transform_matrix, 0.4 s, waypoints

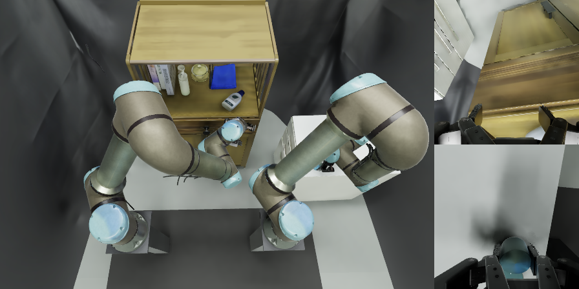R 323 -568 22, -1 17 -99, -100 -9 0, 39. L 496 -176 163, 60 -23 -77, 31 95 -4, 78. Camera -138 -41 1168, 46 -1 -89, -2 -100 0
right matrix: 0.089 -0.996 -0.014 0.323 -0.981 -0.090 0.171 -0.568 -0.171 -0.001 -0.985 0.022; gripper: 0.039
left matrix: -0.736 0.314 0.600 0.496 0.218 0.949 -0.229 -0.176 -0.641 -0.038 -0.767 0.163; gripper: 0.078

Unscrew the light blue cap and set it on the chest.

right matrix: 0.089 -0.996 -0.014 0.323 -0.981 -0.090 0.171 -0.568 -0.172 -0.002 -0.985 0.022; gripper: 0.000
left matrix: -0.672 -0.259 0.694 0.557 -0.180 0.966 0.187 -0.086 -0.718 0.001 -0.696 0.205; gripper: 0.077
